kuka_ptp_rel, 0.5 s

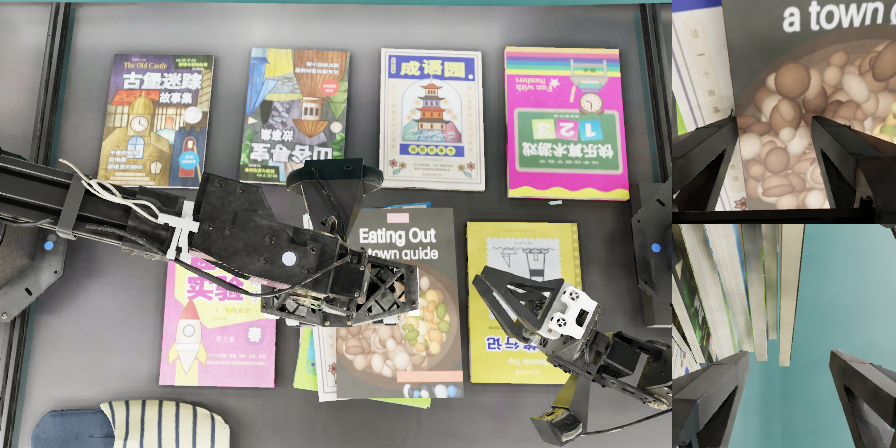R joints 51 21 61 -100 89 82, -60 -158 126, 48 88 1, -1 0 100, 45. L joints -11 20 -4 2 66 -103, -84 -5 139, 0 -14 -99, 2 -99 14, 39. Camera -169 0 809, 25 2 -97, 2 -100 -2

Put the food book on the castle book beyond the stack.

R: GRIP(45.4)
L: PTP_REL {A1 0.58, A2 4.39, A3 -7.00, A4 -0.14, A5 2.57, A6 0.68}
L: GRIP(38.1)
